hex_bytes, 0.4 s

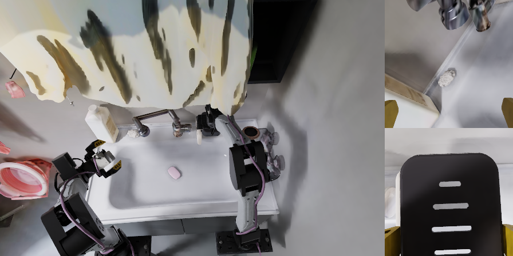R 79 873 585, -5 88 47, 100 3 5, 83. L -343 834 416, 51 34 79, 59 53 -60, 94. Camera 985, -1 84 54, 100 1 0

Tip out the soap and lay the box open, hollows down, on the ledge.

7DD8AF8368008008005DA800800800800800800000
